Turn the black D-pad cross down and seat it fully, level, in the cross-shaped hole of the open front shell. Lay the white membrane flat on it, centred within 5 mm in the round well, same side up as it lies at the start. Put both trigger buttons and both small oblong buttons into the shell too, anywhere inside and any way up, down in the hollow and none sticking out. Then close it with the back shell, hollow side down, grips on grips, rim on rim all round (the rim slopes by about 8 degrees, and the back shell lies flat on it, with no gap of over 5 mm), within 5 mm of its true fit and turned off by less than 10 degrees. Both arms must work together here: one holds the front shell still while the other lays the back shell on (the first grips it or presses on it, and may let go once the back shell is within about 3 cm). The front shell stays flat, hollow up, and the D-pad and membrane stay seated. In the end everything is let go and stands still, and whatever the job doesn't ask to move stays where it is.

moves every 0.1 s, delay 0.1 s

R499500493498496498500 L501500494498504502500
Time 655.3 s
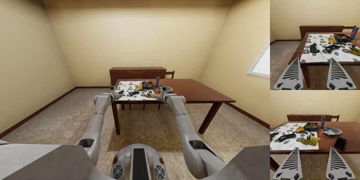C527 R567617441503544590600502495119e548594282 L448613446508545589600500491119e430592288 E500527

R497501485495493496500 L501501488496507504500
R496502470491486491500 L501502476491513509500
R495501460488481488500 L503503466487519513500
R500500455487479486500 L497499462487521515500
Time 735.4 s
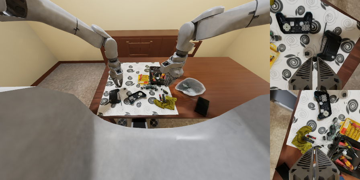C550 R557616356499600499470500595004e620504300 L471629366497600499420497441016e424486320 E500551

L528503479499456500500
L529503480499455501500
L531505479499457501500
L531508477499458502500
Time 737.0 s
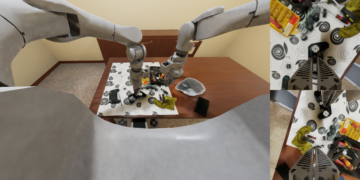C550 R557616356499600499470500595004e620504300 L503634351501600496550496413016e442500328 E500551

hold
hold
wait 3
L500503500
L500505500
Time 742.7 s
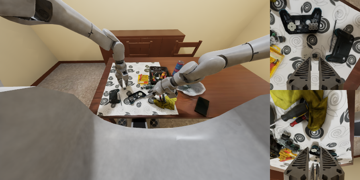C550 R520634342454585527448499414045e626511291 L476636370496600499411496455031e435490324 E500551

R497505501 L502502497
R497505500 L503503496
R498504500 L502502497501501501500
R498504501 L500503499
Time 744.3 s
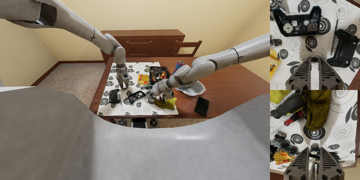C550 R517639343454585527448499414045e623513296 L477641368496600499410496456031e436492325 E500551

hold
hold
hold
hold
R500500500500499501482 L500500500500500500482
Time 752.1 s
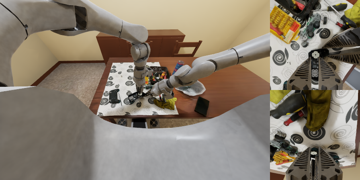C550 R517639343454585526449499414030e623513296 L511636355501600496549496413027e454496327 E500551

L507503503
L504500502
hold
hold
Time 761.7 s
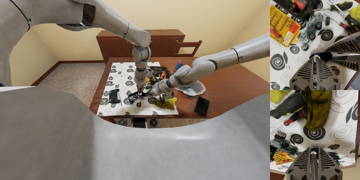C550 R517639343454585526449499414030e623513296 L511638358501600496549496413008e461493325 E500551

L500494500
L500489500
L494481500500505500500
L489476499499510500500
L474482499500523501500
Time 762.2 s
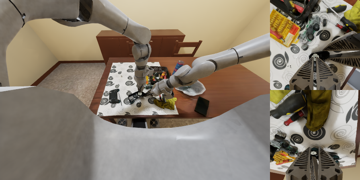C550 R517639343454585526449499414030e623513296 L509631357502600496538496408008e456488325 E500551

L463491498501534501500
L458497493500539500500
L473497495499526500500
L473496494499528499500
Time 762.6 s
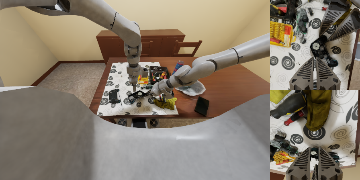C550 R517639343454585526449499414030e623513296 L496631355498600496495495400008e446482322 E500551

L465498498500537499500
L461497494500542499500
L460496494500543499500
L458497493500543498500e462491487
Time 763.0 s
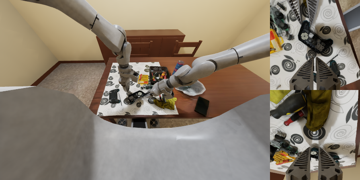C550 R517639343454585526449499414030e623513296 L481631352496600497446495416008e437477319 E500551

L456499494500543498500e459496487
L454501492499542498500
L456502493499539499500
L459503496500536499500
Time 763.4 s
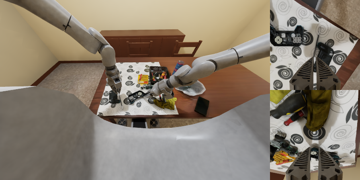C550 R517639343454585526449499414030e623513296 L460633347495600499408495462008e425476315 E500551

L474505498500523499500e478508494
L488505498500511499500e481511497
L496505499500504499500
L498503499
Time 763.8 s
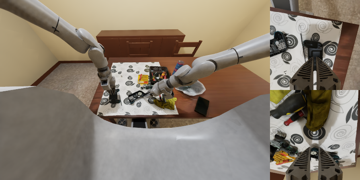C550 R517639343454585526449499414030e623513296 L453634346496600500401496484008e419477313 E500551

hold
hold
hold
L500500501500500500540
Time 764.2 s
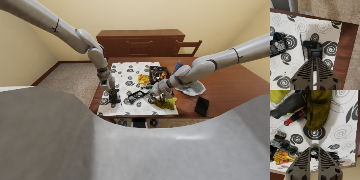C550 R517639343454585526449499414030e623513296 L453634346496600500401496484008e419477313 E500551

L500500501500500500540
L500500500500500500540
L500500500500500500533
L500500500500500500523
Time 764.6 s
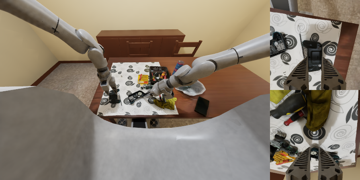C550 R517639343454585526449499414030e623513296 L453634347496600500401496484070e419477313 E500551

L500500500500500500509
hold
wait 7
L500503500
L499505500
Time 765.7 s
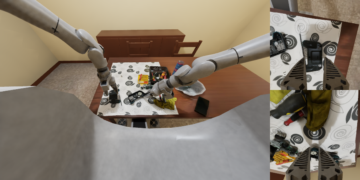C551 R517639343454585526449499414030e623513296 L452635346496600500401496484074e418478313 E500551

L499507500
L499505501e492508500
L500505502e491510500
L500507500
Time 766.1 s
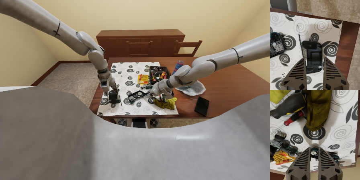C551 R517639343454585526449499414030e623513296 L453637346496600500401496485074e417480314 E500551

L499508500
L499507502
L500507503
L500504503
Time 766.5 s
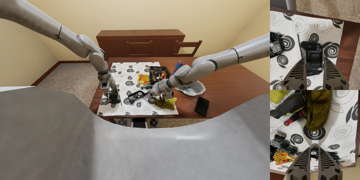C551 R517639343454585526449499414030e623513296 L452639345496600499401496484074e416483314 E500551

L500503502e494507500
L501503503e493507500
L499504500
L499502501
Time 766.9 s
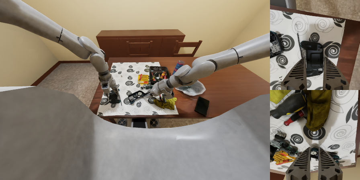C551 R517639343454585526449499414030e623513296 L453641346496600499401496485074e415484314 E500551

hold
hold
hold
hold
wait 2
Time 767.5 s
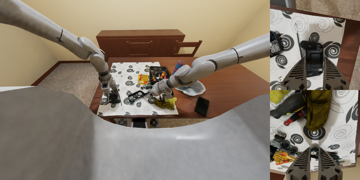C551 R517639343454585526449499414030e623513296 L452641346496600500401496484074e415485314 E500551

hold
L500500500500500500488
L500500500500500500488
L500500500500500500493
hold
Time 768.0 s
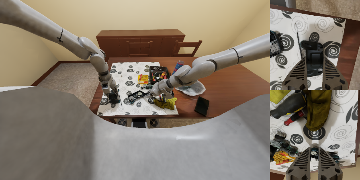C551 R517639343454585526449499414030e623513296 L452641346496600500401496484066e415484314 E500551

hold
hold
L500500500500500500506
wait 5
L500496500
L500491500
L502479499500505499500
L504468498499510499500
L513468499499518498500
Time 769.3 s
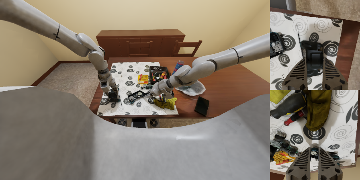C551 R517639343454585526449499414030e623513296 L453634346497600500401497490066e415481313 E500551

L523473501499524497500e509489499
L532482499498527497500
L536490497497528497500
L538495494497528498500
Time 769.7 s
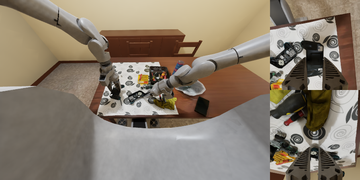C551 R517639343454585526449499414030e623513296 L464625347501600500404501526066e420477314 E500551

L537496494497528498500
L540498494497528498500
L541502494496527498500
L544506493496527498500e532519517
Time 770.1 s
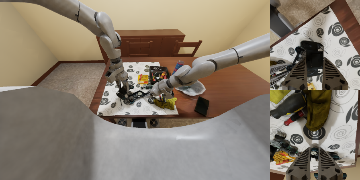C551 R517639343454585526449499414030e623513296 L483623348505600497424506565066e434480320 E500551

L545508492496528498500e534521516
L540511490496524498500
L535512491497521499500
L521515493498513500500
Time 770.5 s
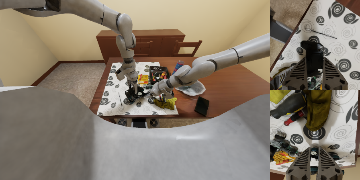C551 R517639343454585526449499414030e623513296 L498626348506600493449510585066e444486324 E500551

L509516493498506500500
L501513495e512502501
L500509497e511498499
L503501500
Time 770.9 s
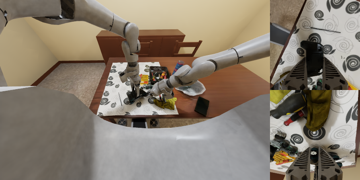C551 R517639343454585526449499414030e623513296 L498631347506599491452510587066e449489325 E500551

L503499498
L501499498
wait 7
R500500500500500500514
R500500500500500500514
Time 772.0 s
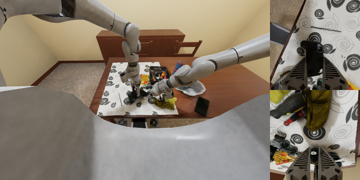C551 R517639343454585526449499414034e623513296 L499631346506599491452511587066e450488325 E500551

R500500501500500500510
hold
hold
hold
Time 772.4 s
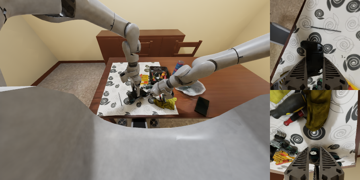C551 R517639343454585526449498414043e624513295 L499631346506599491452511587066e450488325 E500551

hold
R501498499
R502496499
R503495499
R504494499 L500502499
R504494499 L500505499e506499499
R503494499 L500506499e507499500
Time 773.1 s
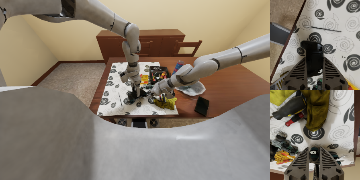C551 R519637342454585526448498414043e625512294 L498632346506599491452511587066e450488325 E500551

R503494499 L503504500
R504494499 L502504499
R504494500 L501505499
R503494500 L501505499
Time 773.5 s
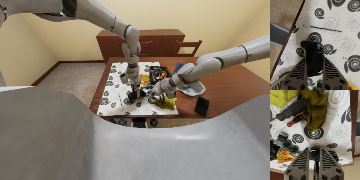C551 R520635342454585526448498414043e626511292 L498633346506599491452511587066e451488325 E500551

R503494500 L501504500
R504494500 L500504500
R504494500 L500503501
R503494500 L500503501
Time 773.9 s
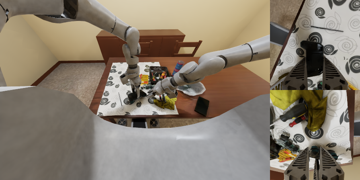C551 R521633341454585526448498414043e627511290 L499634345506599491452511587066e451489325 E500551

R503494499 L500503501
R502496500 L500502501
R501498501 L500502501
L500501502
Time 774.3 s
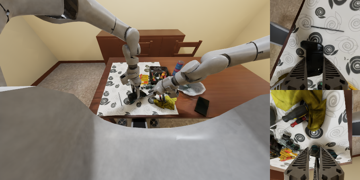C551 R521632341454585526448498414043e627510288 L499635345506599491452511587066e452489325 E500551

hold
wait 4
R508493498 L501500500500500500517
R515486497 L501500500500500500517
R527470498 L500500500500500500512
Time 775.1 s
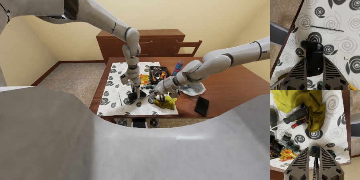C551 R525630339454585525449498414043e629511282 L499635346506599491452511587080e452489325 E500551

R537458498
R529458505503501501500e510531435 L500497500
R518462512504501502500e502529461 L500494500
R506476511503501502500 L498485501
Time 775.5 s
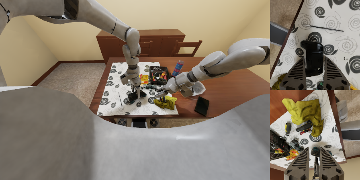C551 R537618336454586524450497414043e633516264 L499634346506599491452510587082e451487325 E500551

R502489509503501502500 L496478501
R501498503 L489469500
L482463499
L476458499
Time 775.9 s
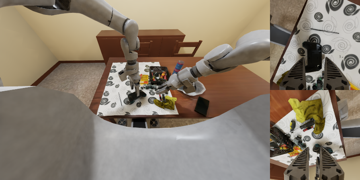C551 R537616337454585525449498414043e633518262 L494622346506599491452511587082e447480322 E500551

L471457500e481466481
L477466500e488471483
L486475503
L494488502
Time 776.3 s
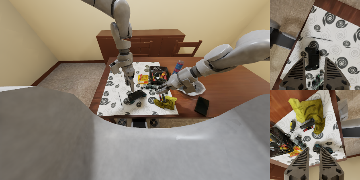C551 R537616338454585525449498414043e633518262 L488611346506599491452511587082e442472317 E500551

L495496500
L496499499
L497499499
L497499499
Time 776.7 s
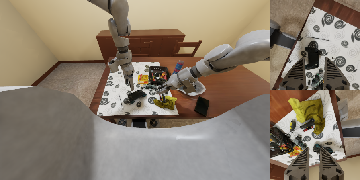C551 R537616338454585525449498414043e633518262 L487610346506599491452511587082e441471316 E500551

L497499499
L498500499
hold
hold
hold
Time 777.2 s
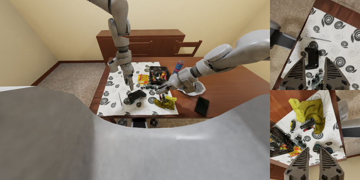C551 R537616338454585525449498414043e633518262 L486610346506599491452511587082e441471316 E500551

hold
hold
hold
hold
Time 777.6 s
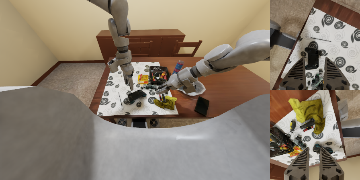C551 R537616338454585525449498414043e633518262 L486610345506599491452511587082e441471316 E500551

hold
hold
hold
hold
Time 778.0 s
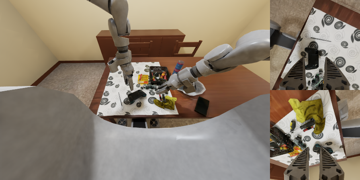C551 R537616338454585525449498414043e633518262 L486610345506599491452511587082e441471316 E500551

hold
hold
hold
hold
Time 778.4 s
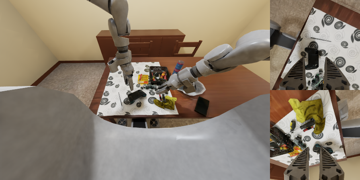C551 R537616338454585525449498414043e633518262 L486610345506599491452511587082e441471316 E500551

done
